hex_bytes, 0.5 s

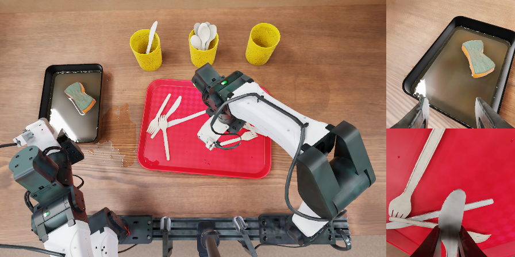R 99 716 241, 15 98 10, -75 5 66, 15. L -350 627 170, -42 52 75, 87 0 49, 41. Camera 790, -1 96 29, 100 1 0

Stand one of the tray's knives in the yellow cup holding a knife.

7FE8187F880E80781AFFF80080080080080080091B
